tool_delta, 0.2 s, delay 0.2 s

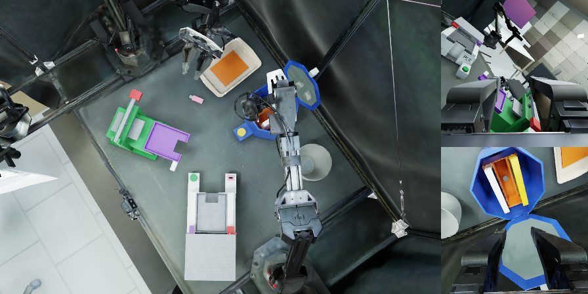R 201 1037 310, 14 97 20, -29 -16 94, 36. L -75 1028 387, -26 1 -97, -69 -70 18, 36. Camera 1283, 1 99 16, 100 -1 0

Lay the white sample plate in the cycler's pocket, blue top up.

R511473549514486470499 L500500500500500500501
